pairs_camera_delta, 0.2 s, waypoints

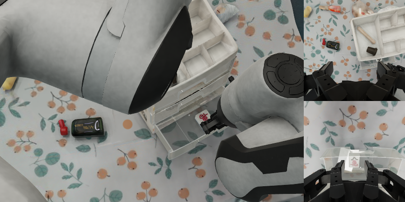R 148 42 830, -11 24 96, -85 48 -22, 41. L -15 -62 620, -6 23 97, 95 -30 13, 85. Camera 876, 0 -41 -91

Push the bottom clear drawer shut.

R: position x=+15 y=+27 z=+0 rotation rx=+1.2 ry=-0.2 rz=+0.2 grip=-1 | L: position x=+0 y=+0 z=+0 grip=-1
